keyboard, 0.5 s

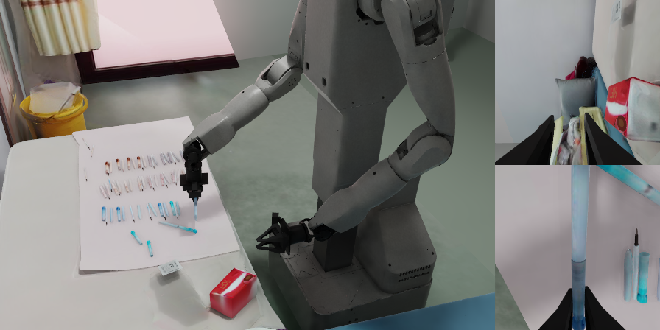R -193 1227 1574, 0 100 0, -99 0 -11, 10. L 40 1153 1251, -94 0 -34, 0 100 0, 29. Base. Camera 1298, 0 56 83, 100 0 0

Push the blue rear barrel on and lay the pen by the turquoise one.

R> a27 f11 w52 e3 x5
